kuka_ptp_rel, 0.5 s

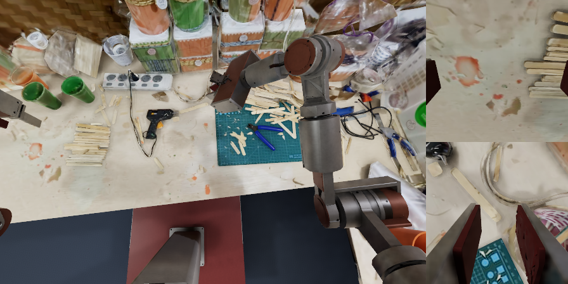R joints 134 -85 -103 -73 40 91 -49, 565 -128 102, 26 51 -82, 91 -41 3, 24. L joints -115 -88 104 -107 -11 133 -20, 460 420 121, -4 0 -100, 2 -100 0, 84. Camera 259 -109 609, 27 -3 -96, -2 -100 3

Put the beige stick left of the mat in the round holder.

R: PTP_REL {A1 19.28, A2 -10.10, A3 -15.76, A4 36.57, A5 1.24, A6 2.28, A7 -34.25}
R: GRIP(28.8)
